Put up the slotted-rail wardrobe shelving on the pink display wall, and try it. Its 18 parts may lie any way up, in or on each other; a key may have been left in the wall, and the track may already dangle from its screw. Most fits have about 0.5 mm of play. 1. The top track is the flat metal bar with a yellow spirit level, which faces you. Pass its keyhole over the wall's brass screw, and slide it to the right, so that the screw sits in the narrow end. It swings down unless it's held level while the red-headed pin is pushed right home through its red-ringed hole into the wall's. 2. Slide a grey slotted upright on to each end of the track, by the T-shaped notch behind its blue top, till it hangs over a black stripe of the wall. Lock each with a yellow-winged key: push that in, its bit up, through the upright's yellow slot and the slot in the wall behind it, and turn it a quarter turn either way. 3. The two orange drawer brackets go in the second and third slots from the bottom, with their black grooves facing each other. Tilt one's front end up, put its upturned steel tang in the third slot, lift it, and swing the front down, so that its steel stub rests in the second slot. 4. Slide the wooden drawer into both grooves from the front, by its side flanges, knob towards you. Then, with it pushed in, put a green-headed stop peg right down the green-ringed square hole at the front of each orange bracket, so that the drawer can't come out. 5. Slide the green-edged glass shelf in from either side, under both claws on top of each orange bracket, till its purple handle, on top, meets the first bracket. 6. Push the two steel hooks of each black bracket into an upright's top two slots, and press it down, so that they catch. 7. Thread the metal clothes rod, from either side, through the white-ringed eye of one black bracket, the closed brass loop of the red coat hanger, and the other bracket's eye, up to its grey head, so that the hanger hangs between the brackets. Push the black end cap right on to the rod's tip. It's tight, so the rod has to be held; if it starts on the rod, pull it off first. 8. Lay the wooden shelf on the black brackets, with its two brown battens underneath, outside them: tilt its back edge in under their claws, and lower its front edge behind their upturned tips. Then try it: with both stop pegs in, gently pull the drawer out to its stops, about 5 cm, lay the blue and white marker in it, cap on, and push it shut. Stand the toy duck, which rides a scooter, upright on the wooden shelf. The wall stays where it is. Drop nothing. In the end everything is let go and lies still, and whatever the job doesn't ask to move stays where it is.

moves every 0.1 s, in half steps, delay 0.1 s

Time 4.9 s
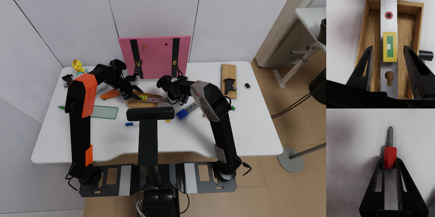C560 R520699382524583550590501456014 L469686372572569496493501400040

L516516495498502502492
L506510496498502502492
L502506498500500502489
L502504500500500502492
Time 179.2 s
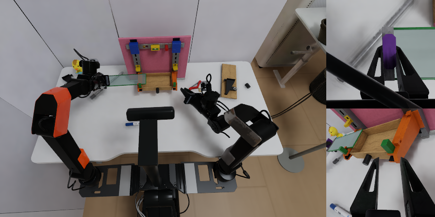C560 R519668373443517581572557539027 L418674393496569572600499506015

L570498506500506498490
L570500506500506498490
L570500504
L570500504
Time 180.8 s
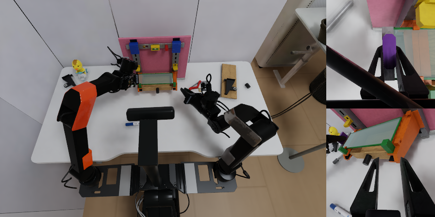C560 R519668373443517581572557539027 L453673395498569572600499503015

L504500500
L504500498
L504500500
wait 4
L504498500
L506498500500502502490
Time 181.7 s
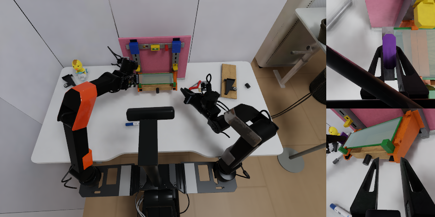C560 R519668373443517581572557539027 L453673395499569572600499503015

L508498500
L508498500500500506490
L508498500
L510500501
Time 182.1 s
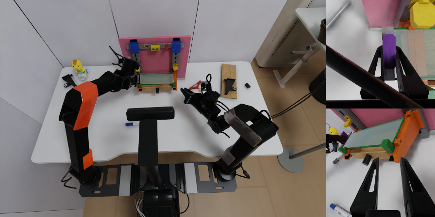C560 R519668373443517581572557539027 L455673395498570572600501502015

L508500500
L506500500
L506500500
L508500500
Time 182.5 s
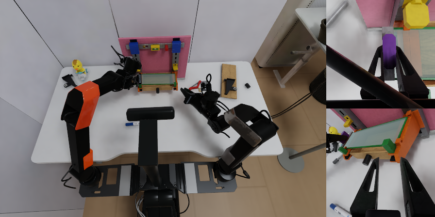C560 R519668373443517581572557539027 L456673395498570572600501502015

L508500498
L512500499
L512500499502498500490
L512500499502496498490
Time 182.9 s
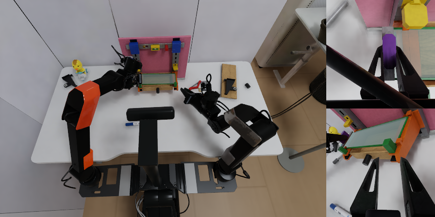C560 R519668373443517581572557539027 L456673395497570571600501503015

L512500497502494498490
L514500497502492498490
L512500499500498500490
L518502499500506500490
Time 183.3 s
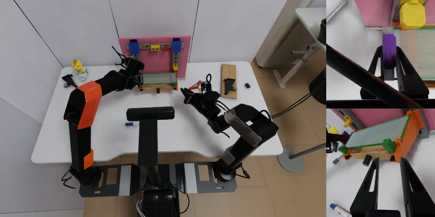C560 R519668373443517581572557539027 L457673395495570572600501507015

L522500499500508498490
L522500499500506498490
L516500499
L512500497500500498490
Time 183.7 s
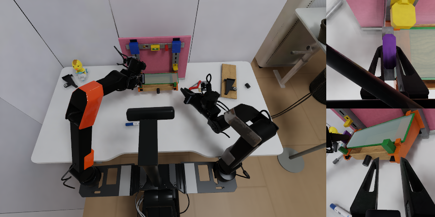C560 R519668373443517581572557539027 L460673395496570572600500505015

L512500499
L512500499
L512500499
L510500499
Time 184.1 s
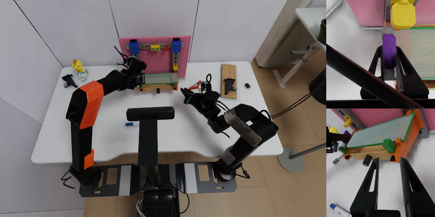C560 R519668373443517581572557539027 L460673395496570572600500505015

L510498499
L510498499
L510500499
L510500499
L504500500500502500516
L498500500500500500516
L499486484500500500512
L492474469
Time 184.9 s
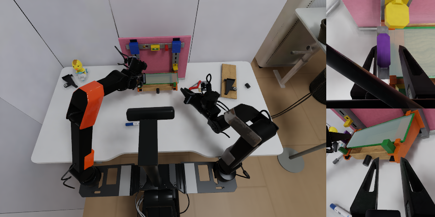C560 R519668373443517581572557539027 L461672395498570572600499505029

L492466465
L494466470
L493480482
L490492493
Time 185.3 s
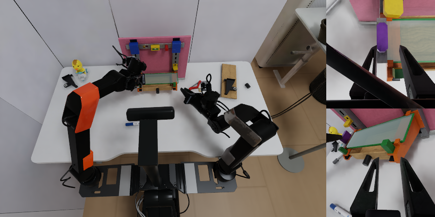C560 R519668373443517581572557539027 L462667389499570572600498504029

L488502499
L488504501
L488506501
L488506501
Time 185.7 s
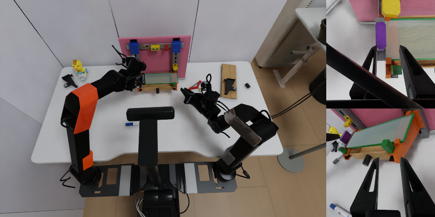C560 R519668373443517581572557539027 L462666389499569572600498504029

L490504501
L494502500
L496502500
hold
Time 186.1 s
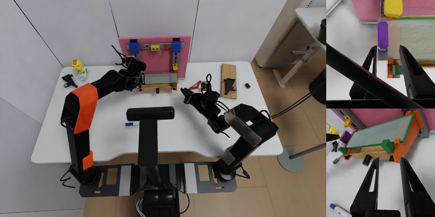C560 R519668373443517581572557539027 L461666389498569572600499505029

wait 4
R521510519498508494536 L470490506500494500524
R544520539495516486536 L441480510502486500524
R578534561490530475523 L396474522502474500514
R600534572488538471505 L368472528504466498500
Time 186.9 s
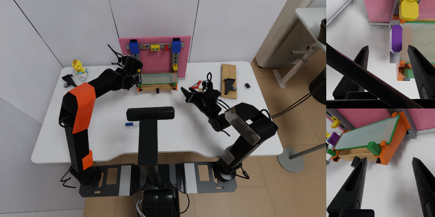C560 R527673379454525585581551529062 L452665390492570571599500512053

R618536569484540469500 L351494541506462500500
R626536564482538469500 L347514547506460500500
R635534550480538469500 L347534545504460500500
R638532541480538471500 L347544541502462500500
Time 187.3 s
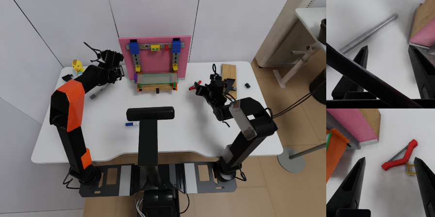C560 R547680390480541589593536504062 L428665397476567570595499533053

R639528525478536473500 L346548529502464502500
R639526515476534472500 L344550520502464502500
R622520504475530476500 L343548506502464500500
R604516498479526481500 L344546500502464500500
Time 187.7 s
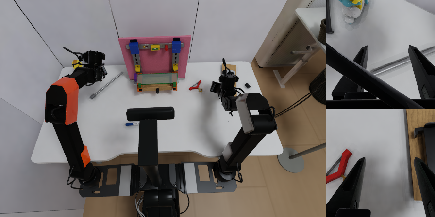C560 R574686394511556583596515478062 L400673403460565564584499554053

R574508495485518487500 L344546488502466502500
R556506495489512491500 L347548485502466502500
R530502498494506496500 L368552490502474500500
R512500501 L392554501502480500500
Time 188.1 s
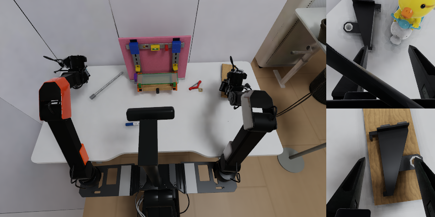C560 R587688393524562575594504466062 L373680402446563556571499570053

L427550512498490500500
L455544519
L481528517
L493512510
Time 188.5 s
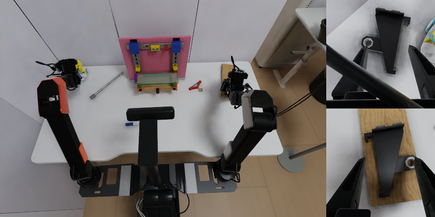C560 R588688393525562574594503466062 L360688403442563552566500575053

L500504504
L502498504
L502498504
L502498504
L502498504
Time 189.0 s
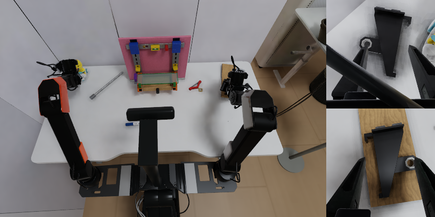C560 R588688394525562574594503465062 L359689404442563551566500575053

hold
hold
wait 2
R503512518500502500500 L487512513504500500500
R504524536500506500500 L474524526506500502500
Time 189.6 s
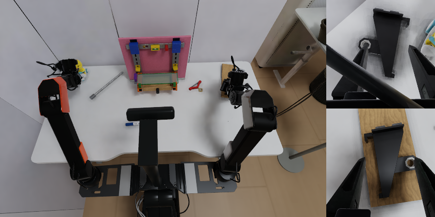C560 R588688394526562574594503465062 L359689405442563553567499575053

R508532541 L466536528
R508528537 L468542524
R505516522502498500494 L473538520
R501506510502498500494 L475532518
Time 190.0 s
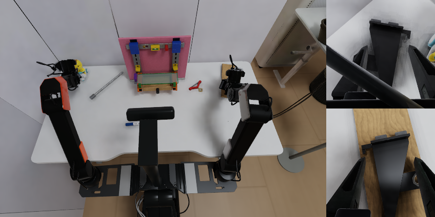C560 R590693400528563573593502463061 L355693410442561554567498574053

R502500504502500500489 L483522511
R502498502502500500492 L490514503
R500498502500500500495 L496506500500500500495
L498504500500500500495
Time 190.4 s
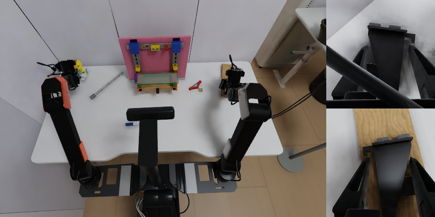C560 R590694401527562574593503463050 L352696412442561554567498575052

R500498502502500500478 L498502500500500500476
R500500500502500500478 L498502498500500500479
R500500500500500500487 L498502498500500500487
R500500500500500500488 L498502498500500500487
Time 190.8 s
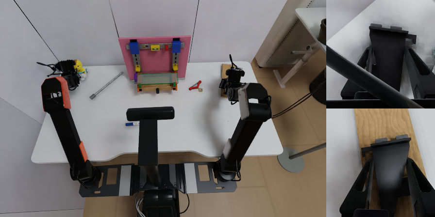C560 R590693402527562574593503463041 L352696412442560555567497574041

R500500500500500500488 L498502498500500500487
hold
hold
hold
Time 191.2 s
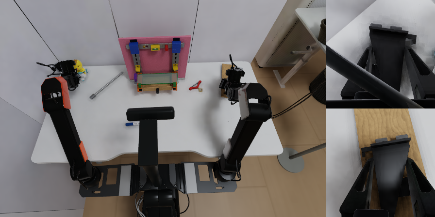C560 R590693402527562574593503463041 L352696412442560555567497574041

hold
R498472500 L505480480
R494444500 L508458462
R464424500510498505490 L508450432
R436414504520498507490 L505444418
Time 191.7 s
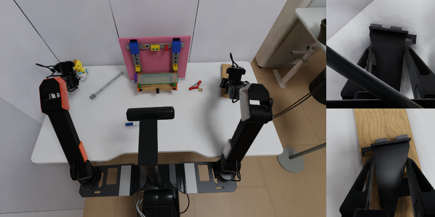C560 R588687401527562573593504462041 L353694405443563553567499574041

R396420492521496511490 L507452386506500500490
R375424480525496516490 L512462365508500500490
R360426467529492520490 L564450402529506488490
R360432457531492524490 L615430453550514473490
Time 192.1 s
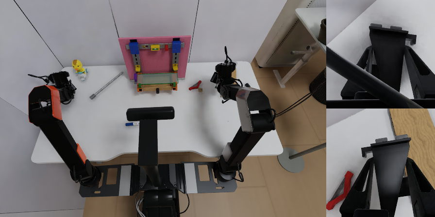C560 R570674399522554582592517464041 L355692385444563554567496574041

R361444447530490530490 L649416491556522463490
R361448443530490536490 L654414500554526461490
R359456439527488542490 L655418490551530457490
R358462437527486548490 L656422478547532455490
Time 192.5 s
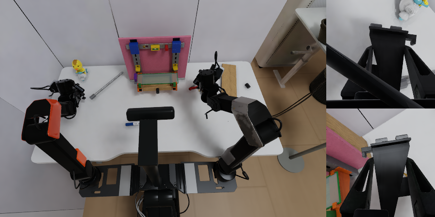C560 R544663389508539592586544473041 L381681381468553578568455558041

R360474433525484554490 L654422477543534451490
R360482431522482557490 L655420486541538446490
R380490432517484551490 L649422513533540446490
R398498436509484545490 L644424539527542450490
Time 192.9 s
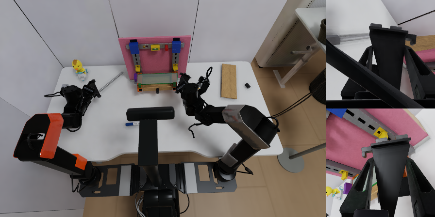C560 R515657375486520597560579492041 L412667379508533594551417525041

R431498448506488534490 L643430555523544451490
R452498461505492524490 L643440559517544451490
R477498479501496512490 L647450549511546453490
R491500491 L652454539509548454490
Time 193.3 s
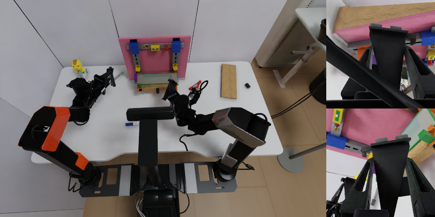C560 R505657368478515596546589497041 L435655387539515591526404504041

L639464527504544462490
L625474520502540468490
L583486523501528480490
L550492529501518488490
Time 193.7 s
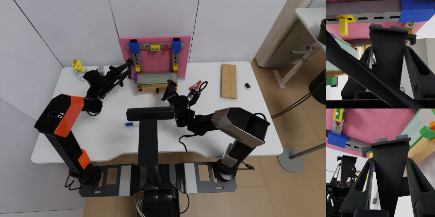C560 R504657367477514596545589497041 L460648392566498575501400498041

L520498525500506494490
L507498520
L503496512
L501492510
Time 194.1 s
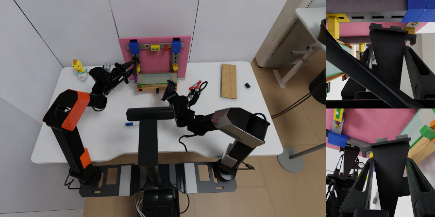C560 R504657367477514596545589497041 L462649396568498573499400498041

L502492506
L502492502
L502492500
L502490500
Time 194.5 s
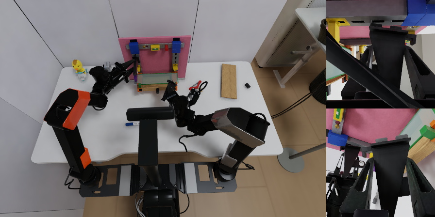C560 R504657367477514596545589497041 L462649397568498574499400498041

L502490500
L502492500
L502494498
L500496498
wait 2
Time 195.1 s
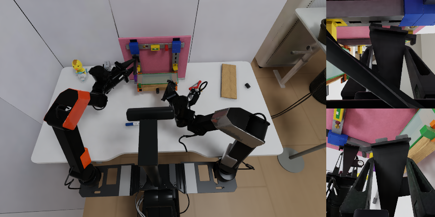C560 R504657367477514596545589497041 L462648397568497573498400498041

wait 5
L498500502
L494498504500496500490
L494500506
L496500508
L502502506
L506502506
